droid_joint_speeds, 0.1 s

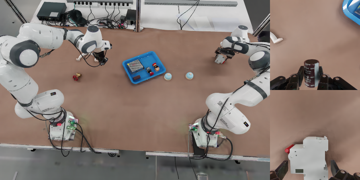R joints -53 56 41 -84 -42 123 -152, 659 -782 18, -1 -2 -100, 44 90 -2, 83. L joints 27 10 -57 -132 17 137 -13, 453 278 145, 1 3 -100, -47 -88 -3, 29. Camera -307 -29 1182, 45 2 -89, 5 -100 0

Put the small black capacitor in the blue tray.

[-0.14, 0.12, 0.21, 0.02, -0.20, -0.09, 0.07, 0.00, -0.75, 0.47, 0.20, 0.58, 0.29, -0.32, -0.09, 1.00]
